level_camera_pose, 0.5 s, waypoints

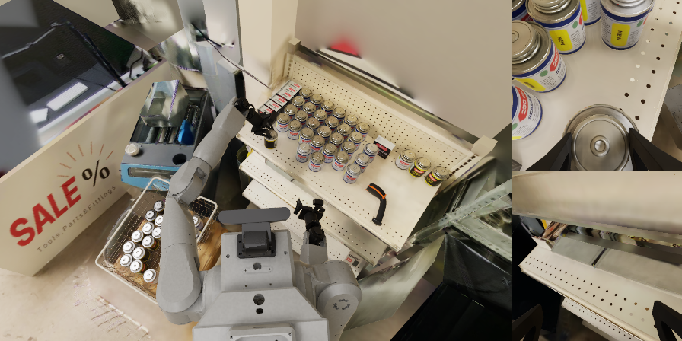R 220 1288 555, -2 39 92, 95 30 -10, 89. L 46 1104 843, 66 74 -15, -26 3 -96, 45. Camera 1197, -2 87 50, 100 2 0
R555822389498539592595530490089 L511776461566574485474503404045

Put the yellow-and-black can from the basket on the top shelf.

L512776461566574485474503404066
